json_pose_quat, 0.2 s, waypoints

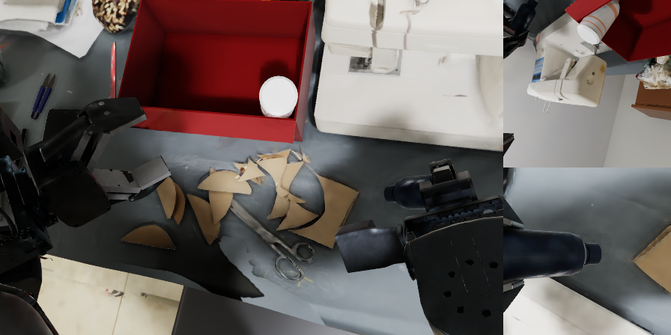R 318 -303 107, 46 -11 -88, 81 46 36, 50. L 276 31 310, 68 -68 -27, 37 0 93, 90. Camera 182 -169 713, 19 22 -96, 21 -96 -18
{"right": {"position": [0.318, -0.303, 0.107], "rotation": [0.230, 0.512, 0.824, 0.075], "gripper": 0.050}, "left": {"position": [0.276, 0.031, 0.310], "rotation": [0.583, 0.692, 0.397, 0.153], "gripper": 0.090}}

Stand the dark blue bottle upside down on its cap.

{"right": {"position": [0.319, -0.299, 0.108], "rotation": [0.269, 0.449, 0.851, 0.047], "gripper": 0.037}}
